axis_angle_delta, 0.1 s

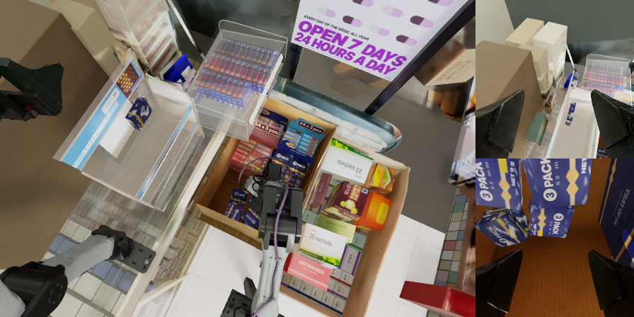R 363 -152 119, 2 0 -100, 99 -13 2, 87. L 255 314 875, 94 33 -8, 34 -94 0, 87. Camera 159 -87 1228, 27 13 -95, 43 -90 0

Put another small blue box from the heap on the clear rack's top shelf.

right position: -1.3 -0.7 -3.4; rotation: -0.37 0.86 -0.36 2.8; gripper: 8.7
left position: 0.0 0.0 0.0
